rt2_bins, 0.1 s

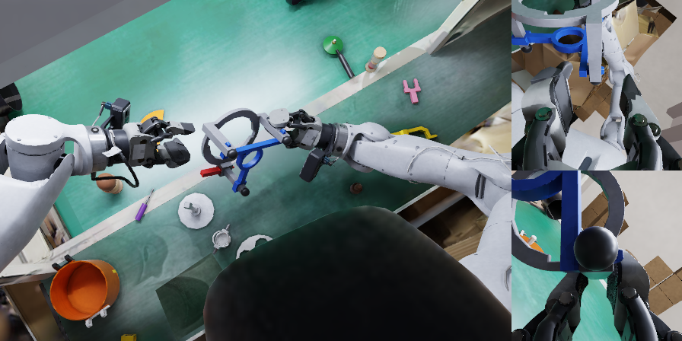R 433 -111 205, 49 83 27, 45 -50 74, 17. L 426 64 329, -9 -86 -51, 46 -49 74, 41. Camera 192 19 1037, 18 -7 -98, -37 -93 0

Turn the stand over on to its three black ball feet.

0 128 128 128 128 128 128 247 127 121 123 128 128 128 165
